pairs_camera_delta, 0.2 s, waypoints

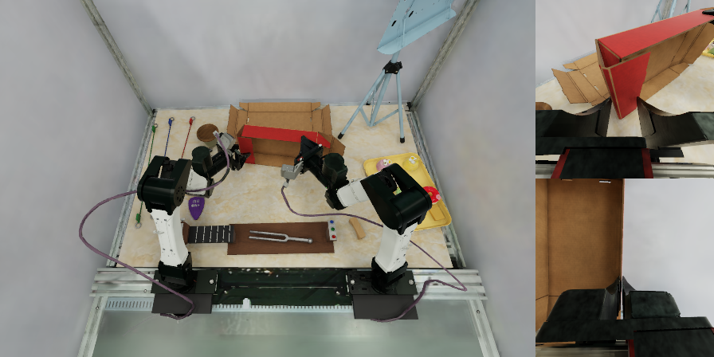R 120 -132 979, -60 -67 44, -6 -52 -85, 3. L -90 -106 1071, 72 -58 39, 70 61 -38, 48. Camera 960, -4 -50 -87

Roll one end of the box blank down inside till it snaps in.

R: position x=+7 y=-1 z=+9 rotation rx=-0.9 ry=+0.6 rz=+0.8 grip=-3 | L: position x=+10 y=+6 z=+2 rotation rx=-1.2 ry=-0.6 rz=-1.7 grip=-1
